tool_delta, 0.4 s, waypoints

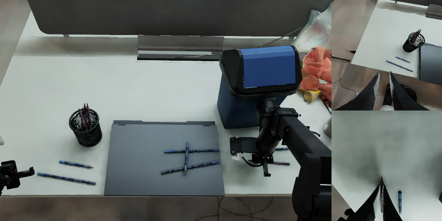R 322 843 398, 4 100 -1, 9 0 100, 6. L -362 652 276, -13 73 67, 98 -2 21, 24. Camera 856, 2 82 57, 100 -3 0

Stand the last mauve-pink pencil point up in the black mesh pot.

R543485447487499502494 L500500500500500500501
